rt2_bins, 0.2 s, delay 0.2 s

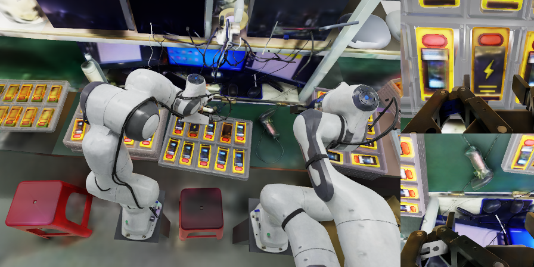R 346 -354 392, 45 1 -89, -2 100 0, 88. L 437 91 92, -2 0 -100, 5 100 0, 58. Camera -186 32 1152, 47 2 -88, 8 -100 2

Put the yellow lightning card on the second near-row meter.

0 128 128 128 128 128 128 0 128 128 128 128 128 128 86
